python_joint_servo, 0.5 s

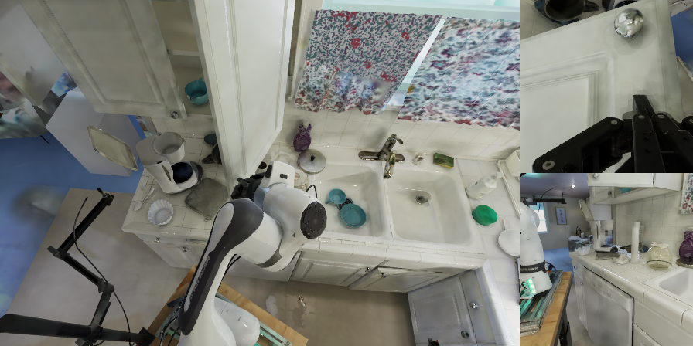R joints 9 -50 -11 -124 36 96 -65, 326 118 799, 29 71 -64, -93 37 -1, 0. Camera 5 -142 1517, 45 27 -85, 52 -85 0
arm.servo_j([0.158, -0.876, -0.196, -2.162, 0.633, 1.675, -1.130])
arm.gripper.move(0.000)

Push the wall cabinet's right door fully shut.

arm.servo_j([0.124, -0.963, -0.006, -2.264, 0.685, 1.839, -0.930])
